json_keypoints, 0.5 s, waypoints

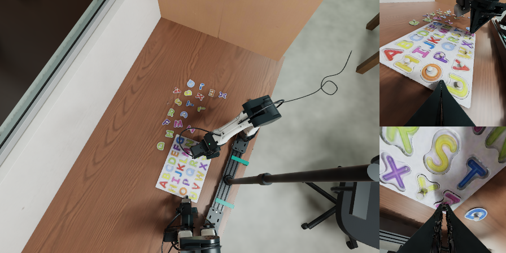R 140 -103 26, -1 -2 -100, 63 -78 1, 8. L 155 165 19, 33 -81 -47, -89 -44 13, 0. Camera 166 119 1115, 11 -27 -96, -92 -39 0
{"right": {"points": [141.0, -99.7, 145.9, 130.8, -91.7, 25.7, 148.4, -113.6, 26.1]}, "left": {"points": [114.5, 262.5, 75.9, 145.8, 160.4, 20.2, 163.5, 169.2, 17.6]}}

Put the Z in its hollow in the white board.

{"right": {"points": [141.3, -99.3, 143.8, 127.3, -84.2, 23.6, 155.0, -118.4, 24.1]}, "left": {"points": [112.5, 264.6, 70.5, 139.2, 168.9, 2.6, 156.8, 177.8, -0.2]}}
